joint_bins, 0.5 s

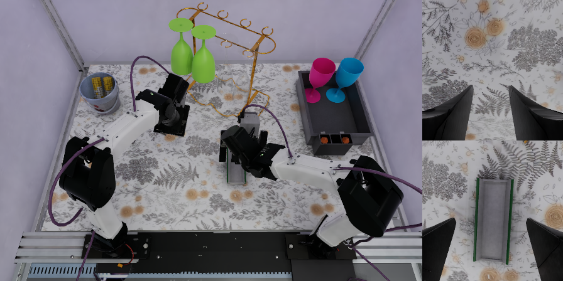R joints 50 87 50 -14 31 39, 287 -69 90, 74 9 -66, 3 -99 -10, 90. L joints -27 100 81 -49 -8 -15, 344 148 110, 41 -3 -91, -17 -98 -5, 45. Camera -173 11 945, 50 1 -86, 1 -100 -1

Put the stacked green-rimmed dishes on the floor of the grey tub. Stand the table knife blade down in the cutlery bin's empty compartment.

132 140 125 144 132 129 255 160 142 142 126 145 166 112
